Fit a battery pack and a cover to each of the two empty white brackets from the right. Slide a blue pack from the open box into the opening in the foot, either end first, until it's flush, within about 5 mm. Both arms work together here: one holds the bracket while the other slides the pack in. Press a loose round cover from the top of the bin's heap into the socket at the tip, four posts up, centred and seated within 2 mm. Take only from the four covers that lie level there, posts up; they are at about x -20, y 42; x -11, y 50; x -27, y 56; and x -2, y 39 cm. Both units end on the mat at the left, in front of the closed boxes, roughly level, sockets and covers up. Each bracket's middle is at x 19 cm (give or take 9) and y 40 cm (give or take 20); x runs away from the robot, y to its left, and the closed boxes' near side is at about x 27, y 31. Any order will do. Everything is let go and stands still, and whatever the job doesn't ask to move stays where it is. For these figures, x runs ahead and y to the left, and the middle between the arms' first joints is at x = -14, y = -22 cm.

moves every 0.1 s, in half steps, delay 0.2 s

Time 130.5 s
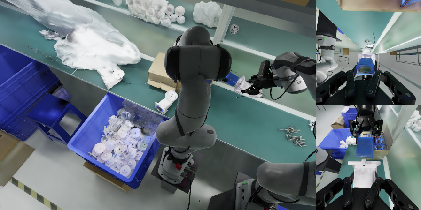C559 R624724418445579527544500590064e633614300 L603714428587526458543500590058e534620366

L501504502
L501504502
L501504502
hold
hold
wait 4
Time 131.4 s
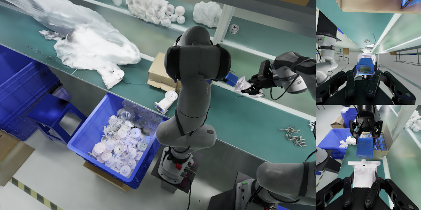C559 R624725418445579527544500590064e633614300 L603714428587526458543501590058e534620367

hold
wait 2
L502502495501498497490
L504506494501496497490
L509506491501496497490
L515506489
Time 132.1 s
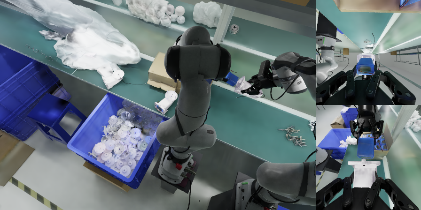C559 R624725418445579527544500590064e633614300 L604715428587526458544500590058e535620367

L518506487501494497490
L516504491499494498490
L513504494499492498490
L508502499500492500490
L507502501502492499490
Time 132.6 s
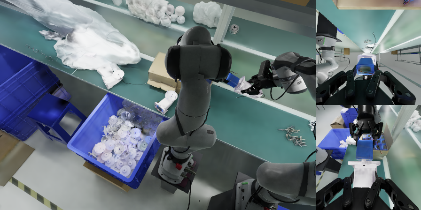C559 R624725418445579527544500590064e633614300 L605715427587525456545499589058e535620368

L507502501502492499490
L507500501502492499490
L505500498500494500490
L503498497
L500496496
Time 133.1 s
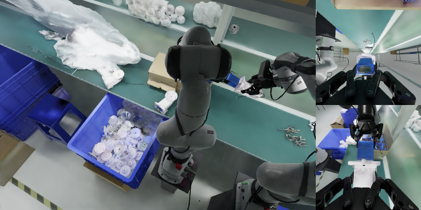C559 R624725418445579527544500590064e633614300 L606716427588524458543499590058e535620367

L499494498
L499494498
L499496498
hold
hold
